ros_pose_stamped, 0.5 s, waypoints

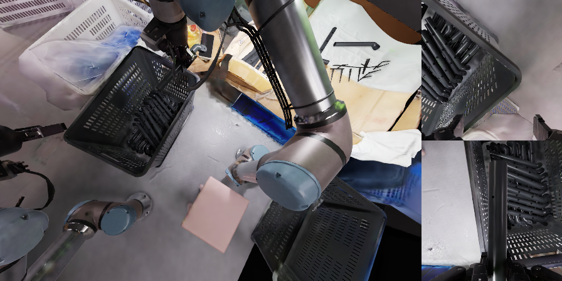R 435 -113 457, 1 -4 -100, 85 53 -1, 23. L 384 364 413, 48 -8 -87, 18 98 1, 87. Camera 87 -32 868, 13 -18 -98, -39 -91 11
right_pose: {position: {x: 0.4351, y: -0.1132, z: 0.4572}, orientation: {x: 0.482, y: 0.876, z: -0.014, w: 0.015}}
right_gripper: {position: 0.0225}
left_pose: {position: {x: 0.3837, y: 0.3639, z: 0.4129}, orientation: {x: 0.089, y: 0.963, z: -0.017, w: 0.252}}
left_gripper: {position: 0.0869}

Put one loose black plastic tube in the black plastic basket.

right_pose: {position: {x: 0.4574, y: 0.0664, z: 0.3822}, orientation: {x: 0.422, y: 0.907, z: 0.000, w: -0.001}}
right_gripper: {position: 0.0000}
left_gripper: {position: 0.0876}
